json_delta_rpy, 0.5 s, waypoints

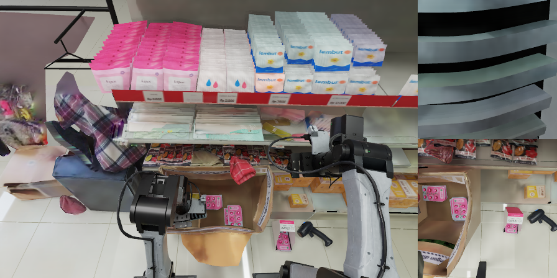R 277 -242 718, 45 2 -89, 2 -100 -2, 98. L 288 148 323, 12 -13 -98, -99 -8 -11, 98. Camera -59 73 1268, 63 -3 -77, -3 -100 2

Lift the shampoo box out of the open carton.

{"right": {"position": {"x": -0.1, "y": 0.0, "z": 0.0}}, "left": {"position": {"x": 1.8, "y": 0.1, "z": -0.3}, "rotation": {"roll": -0.2, "pitch": -0.5, "yaw": 0.2}, "grip": 0.59}}
